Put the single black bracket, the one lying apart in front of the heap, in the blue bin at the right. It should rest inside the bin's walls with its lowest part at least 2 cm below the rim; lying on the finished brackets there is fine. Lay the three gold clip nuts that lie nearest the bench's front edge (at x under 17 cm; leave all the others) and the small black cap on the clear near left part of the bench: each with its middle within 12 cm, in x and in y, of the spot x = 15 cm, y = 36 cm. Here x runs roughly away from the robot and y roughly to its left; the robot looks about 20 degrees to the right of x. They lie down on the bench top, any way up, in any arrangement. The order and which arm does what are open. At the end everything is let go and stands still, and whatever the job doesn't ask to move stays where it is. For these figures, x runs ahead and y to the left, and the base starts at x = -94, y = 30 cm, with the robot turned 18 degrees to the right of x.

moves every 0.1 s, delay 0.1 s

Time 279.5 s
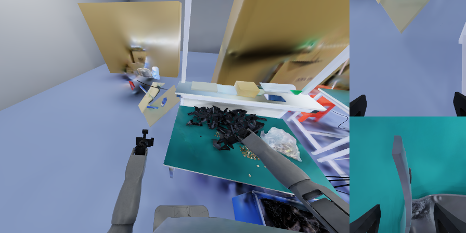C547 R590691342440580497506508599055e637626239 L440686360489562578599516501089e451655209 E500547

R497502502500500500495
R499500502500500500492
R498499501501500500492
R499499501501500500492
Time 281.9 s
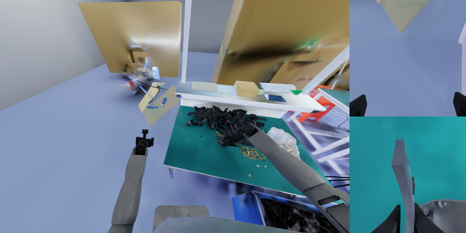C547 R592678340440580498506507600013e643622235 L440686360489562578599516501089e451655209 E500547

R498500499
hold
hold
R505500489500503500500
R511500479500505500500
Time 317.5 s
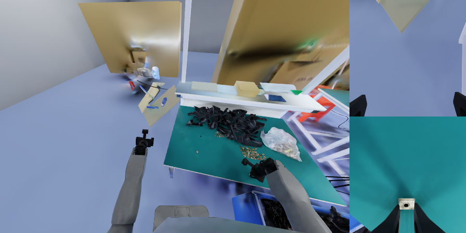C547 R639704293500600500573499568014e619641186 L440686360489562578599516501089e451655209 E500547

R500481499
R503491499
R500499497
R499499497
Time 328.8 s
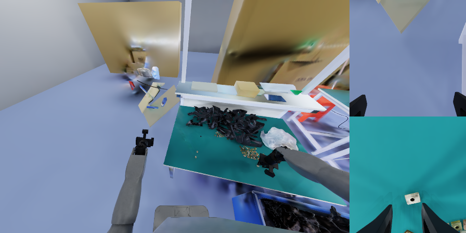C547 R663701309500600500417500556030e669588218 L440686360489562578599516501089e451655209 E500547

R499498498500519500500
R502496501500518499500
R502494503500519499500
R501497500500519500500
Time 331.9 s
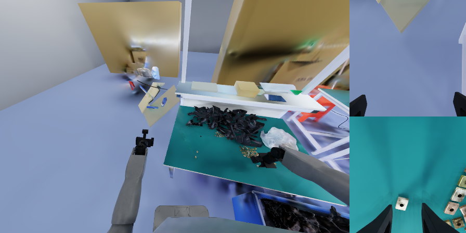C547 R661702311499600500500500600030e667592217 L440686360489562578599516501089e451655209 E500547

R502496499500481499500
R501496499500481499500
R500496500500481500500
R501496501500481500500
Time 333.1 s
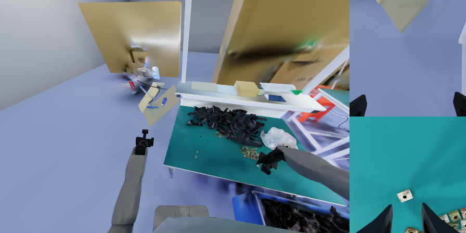C547 R662700310499600500426499568030e669587218 L440686360489562578599516501089e451655209 E500547

R501498498500481499500
R501498498500481500500
R500499498500481500500
R502501498500482499500
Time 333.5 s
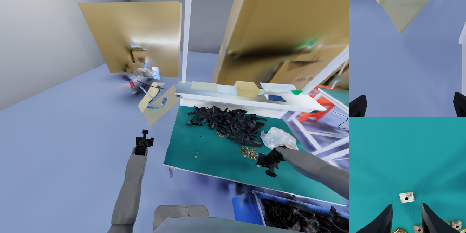C547 R662700309499600500409499541030e670586218 L440686360489562578599516501089e451655209 E500547

R501503499500490499500
R501505499
R501507500
R501506499e500498506
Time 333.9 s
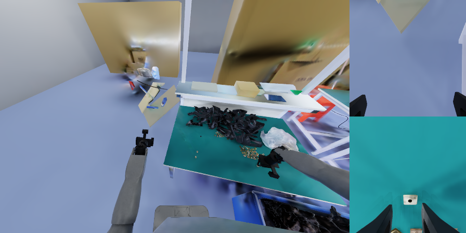C547 R662700309500600500404500529030e670586218 L440686360489562578599516501089e451655209 E500547

R498504499e501496506
R500497504
R501493508
R502496504
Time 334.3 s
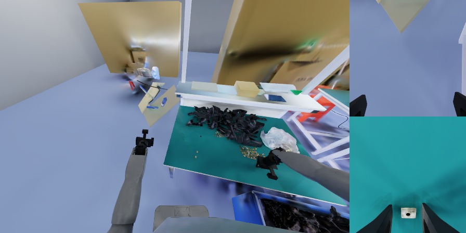C547 R662704308500600499404501529030e670586220 L440686360489562578599516501089e451655209 E500547

R501499500
R501499500
hold
R501500503
R501501505
R500501507
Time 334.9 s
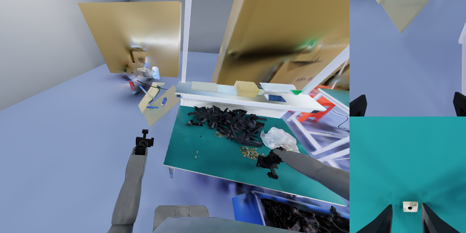C547 R663703308501600500404501529030e670586220 L440686360489562578599516501089e451655209 E500547

R499502506
R498503504
R499503502e500499507
R499504502e500497507
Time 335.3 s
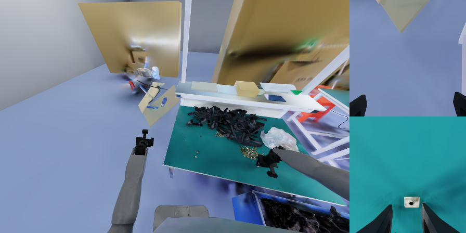C547 R663704310501600499404501529030e669587221 L440686360489562578599516501089e451655209 E500547

R500500505
R500500500500500500500
R500500500500500500500
hold
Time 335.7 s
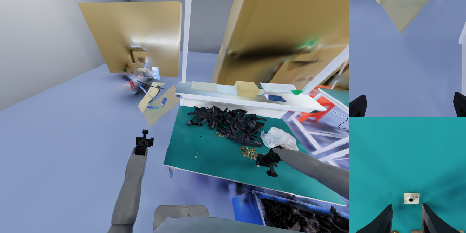C547 R663703311501600500405501530030e669586222 L440686360489562578599516501089e451655209 E500547

hold
R499501500500500500495
R499501500500500500495
R500500499500500500495
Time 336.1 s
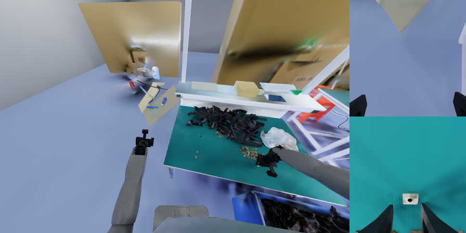C547 R663703311501600500404501529027e669586222 L440686360489562578599516501089e451655209 E500547

R500500499500500500495
R500500499500500500495
R499501500500500500495
R500500500500500500495
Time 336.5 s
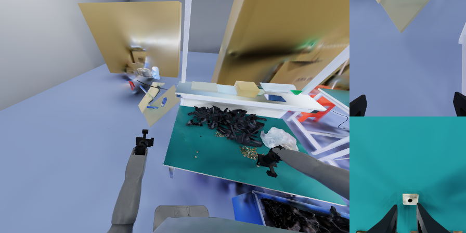C547 R663703311501600500404501529019e669586222 L440686360489562578599516501089e451655209 E500547

R500500500500500500495
R500500500500500500495
R500500500500500500495
R500500500500500500495
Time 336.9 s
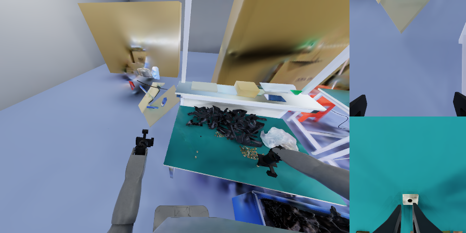C547 R663703311501600500404501529010e669586222 L440686360489562578599516501089e451655209 E500547

R500500500500500500495
hold
hold
hold
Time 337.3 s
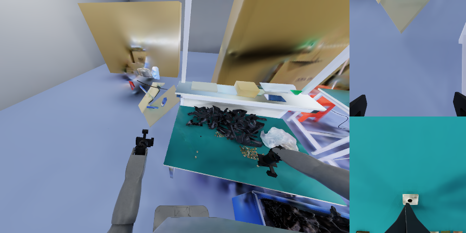C547 R663703311501600500404501529000e669586222 L440686360489562578599516501089e451655209 E500547

hold
R500496500
R500492500
R499483500
R503476499
R504482500
R504491501
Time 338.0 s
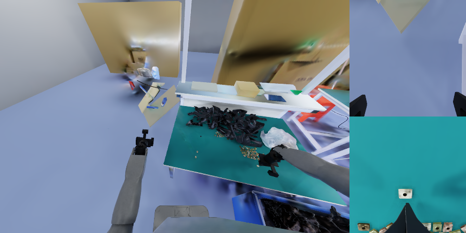C547 R662698310500600500404500529000e670583221 L440686360489562578599516501089e451655209 E500547

R502498500
hold
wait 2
R496504499499500500534
R494507497499500501534
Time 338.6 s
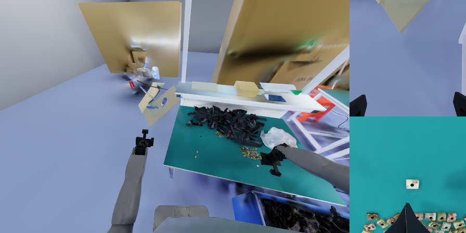C547 R664696311501600501404501530000e671581220 L440686360489562578599516501089e451655209 E500547

R493509497500499501523
R496508497500500500505
R500504498
R501504499
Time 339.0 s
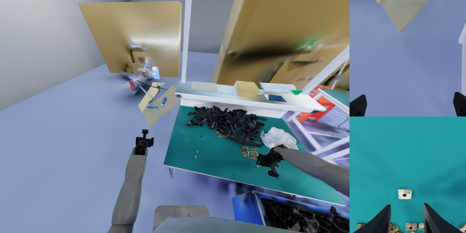C547 R661699310500600500404500529033e671583221 L440686360489562578599516501089e451655209 E500547

R502506500
R501508500e499500505
R500507500e500498506
R500500505
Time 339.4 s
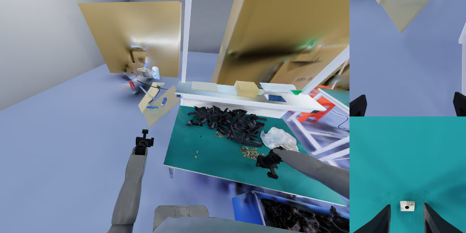C547 R661703306501600497404502529033e670584221 L440686360489562578599516501089e451655209 E500547

R502492512
R502494508
R501498502
hold
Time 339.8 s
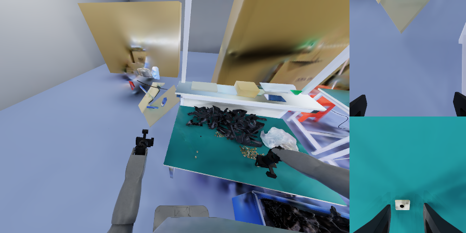C547 R660702309500600499404501529033e670584222 L440686360489562578599516501089e451655209 E500547

hold
R504500501
R506501503
R506501503
R504502502
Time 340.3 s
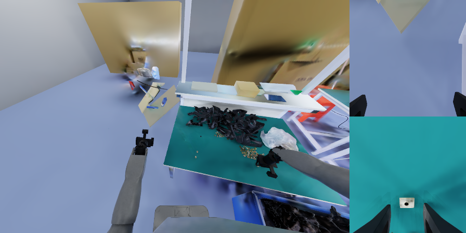C547 R662702310501600500405501530033e670584222 L440686360489562578599516501089e451655209 E500547

R501503501
R499504501
R498504501
R498504501e500497505
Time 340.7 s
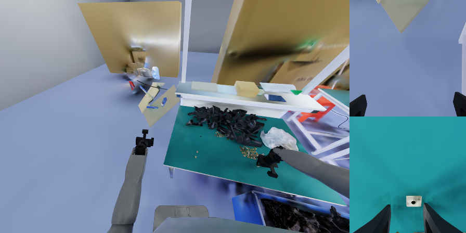C547 R664703310501600500405501530033e670584223 L440686360489562578599516501089e451655209 E500547

R498504500e500497505
R500501505
R500500500
R500500500
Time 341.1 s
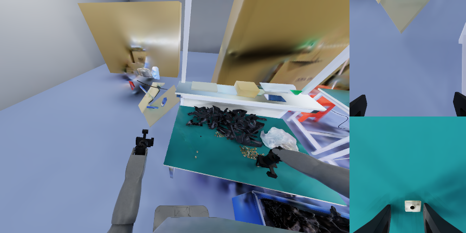C547 R663705310501600499404501530033e670584224 L440686360489562578599516501089e451655209 E500547

hold
hold
R499500500500500500495
R499500500500500500495
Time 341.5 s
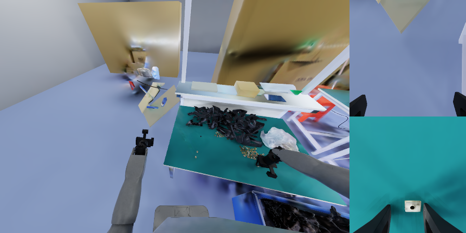C547 R663705310501600500404501530032e670584224 L440686360489562578599516501089e451655209 E500547

R500500500500500500495
R500500500500500500495
R500500500500500500495
R500500500500500500495
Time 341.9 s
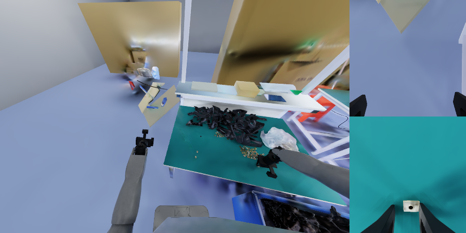C547 R663705310501600500404501530024e670584224 L440686360489562578599516501089e451655209 E500547

R500500500500500500495
R500500500500500500495
R500499500500500500495
R500500500500500500495
